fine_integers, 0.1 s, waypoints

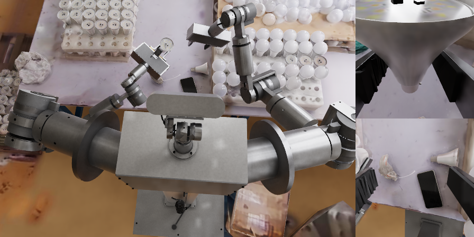R 519 -37 284, 26 31 -92, 4 -95 -31, 72. L 545 119 210, 83 -46 -32, -55 -77 -32, 42. Camera -249 4 1370, 35 2 -94, 6 -100 0
51896,-3737,28358,-28017,55,-3736,7246,54477,11858,21012,22576,-10310,17705,4210

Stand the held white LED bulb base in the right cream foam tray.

51877,-2479,28622,-27999,42,-3750,7184,53767,2693,21533,21579,-12296,17457,0
